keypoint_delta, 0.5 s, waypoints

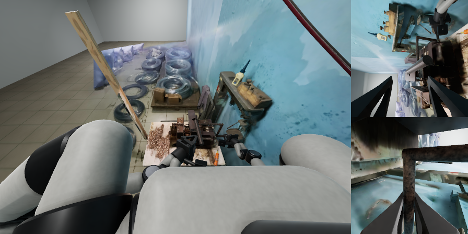R 370 678 447, -20 47 86, 2 -88 48, 15. L 83 433 251, 68 22 70, -1 96 -29, 58. Base. Camera 741, -1 72 69, 100 1 0

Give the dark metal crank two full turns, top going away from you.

R494502470507486511506493504 L500500500500504499500496502
